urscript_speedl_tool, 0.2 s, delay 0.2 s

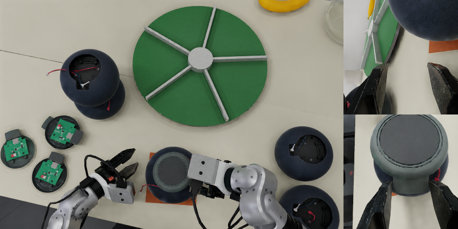R 54 712 99, -59 79 15, 25 0 97, 38. L -96 776 153, 66 37 65, 8 83 -55, 43. Camera 842, 0 95 33, 100 0 0

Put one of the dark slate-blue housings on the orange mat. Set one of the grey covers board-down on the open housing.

speedl(in_tool([0.001, -0.002, -0.002, 0.00, 0.00, 0.00]), a=5) # right
rq_move(191) # right
speedl(in_tool([0.004, -0.001, 0.003, 0.01, 0.02, 0.01]), a=5) # left
rq_move(123) # left
